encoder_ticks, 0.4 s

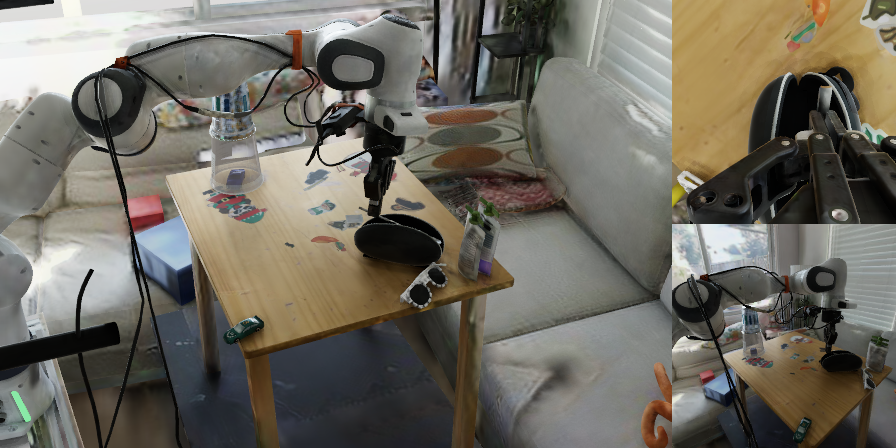R joints 24 50 -61 -57 33 82 22, 682 -124 82, -17 -9 -98, 70 69 -18, 6. Camera 71 -1202 875, 37 75 -56, 90 -44 0
2317,2620,1354,1396,2428,2981,2298,6

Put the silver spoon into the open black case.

2381,2589,1338,1263,2415,3057,2258,0
